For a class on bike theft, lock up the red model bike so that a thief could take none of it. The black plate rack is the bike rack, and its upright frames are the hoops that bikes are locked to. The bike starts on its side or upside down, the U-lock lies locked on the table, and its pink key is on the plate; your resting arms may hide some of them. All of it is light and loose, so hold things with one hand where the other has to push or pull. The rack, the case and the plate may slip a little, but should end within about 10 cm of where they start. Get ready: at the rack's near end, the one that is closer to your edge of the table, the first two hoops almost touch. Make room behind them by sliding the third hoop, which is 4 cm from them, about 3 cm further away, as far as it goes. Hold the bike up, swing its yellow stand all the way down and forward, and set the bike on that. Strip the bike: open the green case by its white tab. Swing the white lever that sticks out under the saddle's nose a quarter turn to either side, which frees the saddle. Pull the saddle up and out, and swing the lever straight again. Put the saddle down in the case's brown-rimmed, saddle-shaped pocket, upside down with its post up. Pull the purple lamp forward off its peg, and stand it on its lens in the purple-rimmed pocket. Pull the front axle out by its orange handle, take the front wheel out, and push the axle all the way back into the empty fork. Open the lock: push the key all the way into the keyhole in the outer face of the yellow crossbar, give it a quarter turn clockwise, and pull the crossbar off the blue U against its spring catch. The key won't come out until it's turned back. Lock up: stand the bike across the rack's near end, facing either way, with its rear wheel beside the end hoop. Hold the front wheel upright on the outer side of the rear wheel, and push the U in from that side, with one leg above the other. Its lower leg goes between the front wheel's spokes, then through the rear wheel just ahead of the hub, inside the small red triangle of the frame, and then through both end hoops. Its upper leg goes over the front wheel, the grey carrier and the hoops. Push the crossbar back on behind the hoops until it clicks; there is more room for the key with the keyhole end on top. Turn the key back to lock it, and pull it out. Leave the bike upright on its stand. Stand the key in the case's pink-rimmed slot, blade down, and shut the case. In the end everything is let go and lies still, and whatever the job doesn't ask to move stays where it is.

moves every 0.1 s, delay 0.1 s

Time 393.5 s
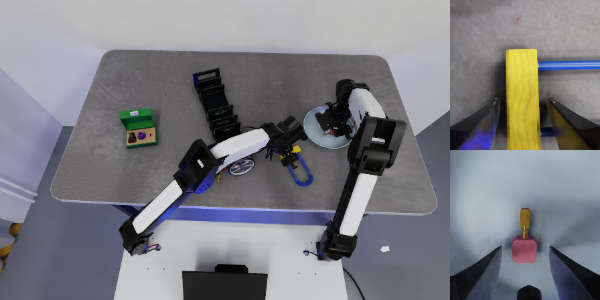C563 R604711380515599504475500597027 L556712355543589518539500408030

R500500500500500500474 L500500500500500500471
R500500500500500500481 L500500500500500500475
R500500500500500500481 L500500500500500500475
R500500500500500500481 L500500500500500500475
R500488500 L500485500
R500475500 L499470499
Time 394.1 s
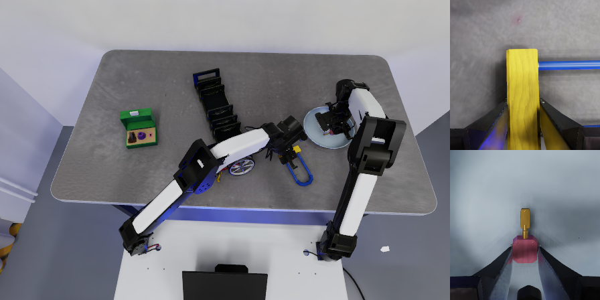C563 R604711380515599504475500597021 L556711355542589518539500408026

R500466499 L496461499494494496490
R499464498 L493457497488488493490
R499477497 L490461498481481489490
R499491497 L488469498478478488490
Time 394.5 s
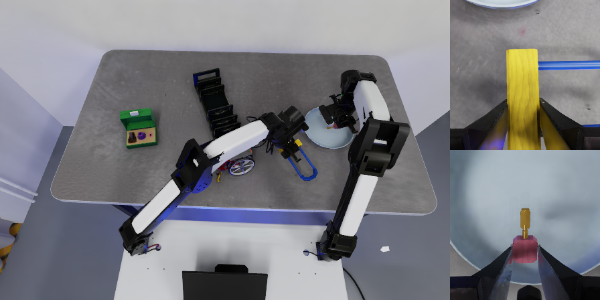C563 R604700381515599505475499597021 L554699355544589515548491413026

R500498498 L488476496476477488490
R500498500 L488478494475477489490
R500498500 L489476494474478489490
R500498500 L489474495474478488490
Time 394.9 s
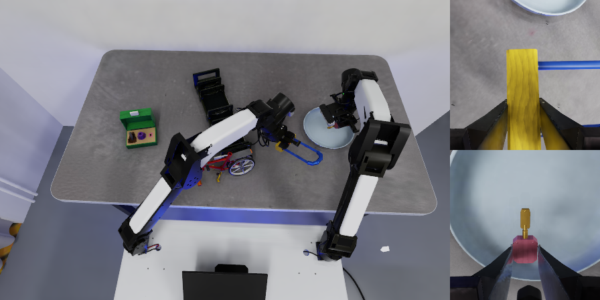C563 R604699380515599504475500597021 L549691355551586504569463438026

R490493487507510506490 L489474495474478489490
R480489474513520512490 L490474496474478490490
R474484472517526516490 L490474495473479490490
R473484476518528517490 L488474495472480491490
